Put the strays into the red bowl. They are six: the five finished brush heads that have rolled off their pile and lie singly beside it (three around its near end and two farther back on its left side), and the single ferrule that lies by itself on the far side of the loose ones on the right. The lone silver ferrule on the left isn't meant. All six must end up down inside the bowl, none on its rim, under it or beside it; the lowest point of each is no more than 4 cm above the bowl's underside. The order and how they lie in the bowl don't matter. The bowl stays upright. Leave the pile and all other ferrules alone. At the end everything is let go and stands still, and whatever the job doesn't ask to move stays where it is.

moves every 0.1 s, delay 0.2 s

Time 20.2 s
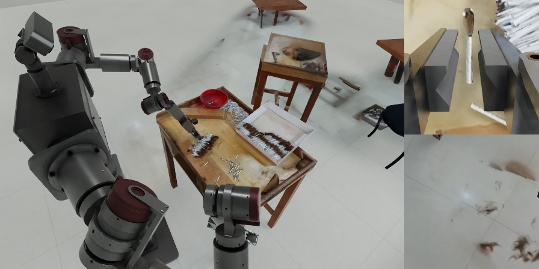C547 R528695317526596512589481459082e515651260 L496728460542588522546500411015e433629496

L500500500500500500495
L499499500500500500495
L499498500
hold
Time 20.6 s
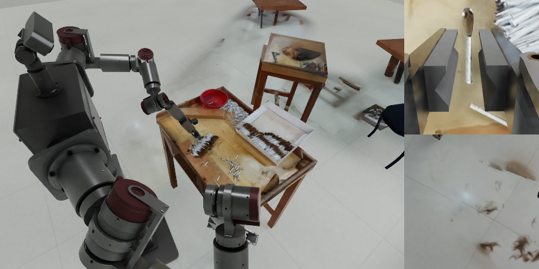C547 R528695317526596512589481459082e515651260 L496728460542588522546500411011e433629495

L500500500500500500490
L500500500500500500490
hold
hold
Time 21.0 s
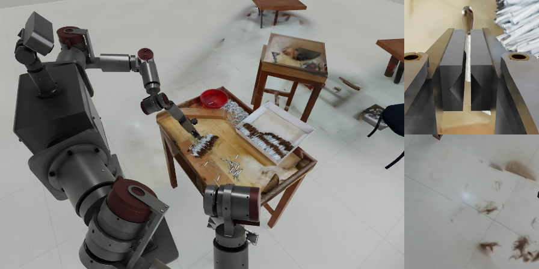C547 R528695317526596512589481459082e515651260 L495728460542588522546500411003e433629496

hold
L500492500
L500485500
L503466506495495496498
L505449512490491493498
L508444520491491493498
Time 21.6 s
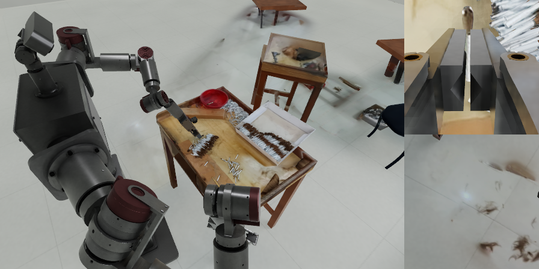C547 R528695317526596512589481459082e515651260 L495718460543588519550494413003e432624501

L508446523493492494498
L506468515496495497498
L503490506
hold
